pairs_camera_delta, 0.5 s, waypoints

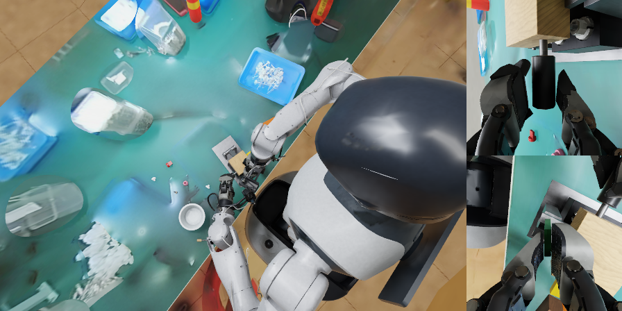R 69 74 1048, -19 54 82, -89 -45 9, 7. L -18 95 1072, 10 -80 59, 31 59 75, 23. Camera 1179, 1 -20 -98

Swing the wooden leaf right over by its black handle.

R: position x=-1 y=+0 z=+0 rotation rx=+0.6 ry=-4.3 rz=-20.5 grip=-5 | L: position x=+0 y=+0 z=+0 rotation rx=+0.0 ry=+0.1 rz=+0.0 grip=-15
